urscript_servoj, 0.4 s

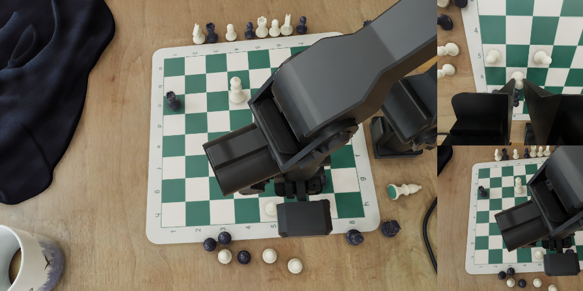R joints 22 73 39 -56 0 20, 164 65 47, 0 0 -100, 3 -100 0, 9. Camera 221 204 563, 9 -35 -93, -99 1 -10
servoj([0.3758, 1.2717, 0.6722, -0.9748, 0.0038, 0.3493])
rq_move(230)

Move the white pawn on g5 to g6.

servoj([0.3864, 1.2570, 0.6416, -0.9591, 0.0036, 0.3624])
rq_move(255)
